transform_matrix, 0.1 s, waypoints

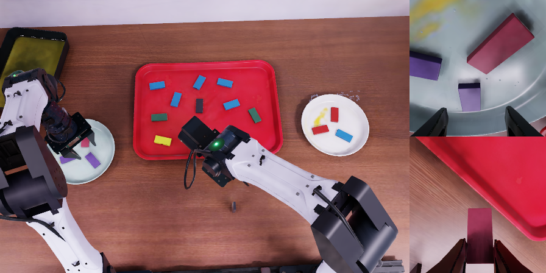R 278 -44 85, 26 -18 -95, 67 -67 31, 19. L 337 329 44, -21 -23 -95, 66 -75 4, 46. Camera 27 28 902, 36 -1 -93, -4 -100 0
right matrix: 0.693 0.670 0.265 0.278 0.718 -0.673 -0.176 -0.044 0.061 0.312 -0.948 0.085; gripper: 0.019
left matrix: 0.724 0.656 -0.213 0.337 0.615 -0.754 -0.232 0.329 -0.313 0.037 -0.949 0.044; gripper: 0.046

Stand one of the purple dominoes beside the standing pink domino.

right matrix: 0.625 0.740 0.249 0.270 0.780 -0.588 -0.211 -0.029 -0.010 0.327 -0.945 0.095; gripper: 0.013
left matrix: 0.729 0.653 -0.204 0.337 0.612 -0.756 -0.233 0.328 -0.306 0.045 -0.951 0.044
